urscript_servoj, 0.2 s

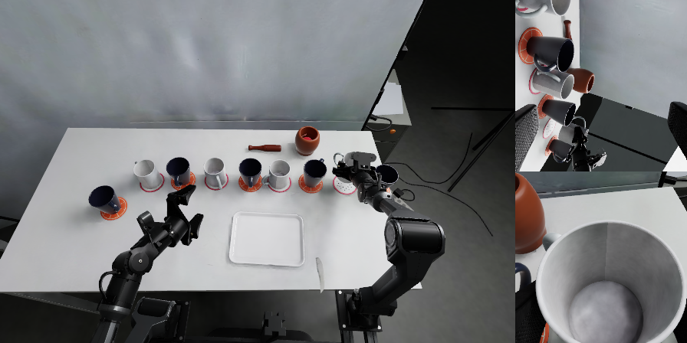R joints 1 101 -50 0 -12 3, 462 -347 127, 83 -9 -55, -15 -99 -5, 80. L joints -5 41 -36 -41 28 -60, 247 186 280, 87 -39 -31, 36 7 93, 99. Camera -94 26 952, 55 -2 -84, -4 -100 0
servoj([0.0117, 1.7591, -0.8710, 0.0067, -0.2162, 0.0469]) # right
rq_move(51) # right
servoj([-0.0895, 0.7151, -0.6203, -0.7193, 0.4849, -1.0533]) # left
rq_move(2) # left

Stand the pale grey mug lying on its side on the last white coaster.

servoj([-0.0044, 1.8331, -0.8104, 0.0029, -0.3658, -0.0109]) # right
rq_move(154) # right
servoj([0.0139, 0.6052, -0.6084, -0.6456, 0.6232, -0.9914]) # left
rq_move(0) # left
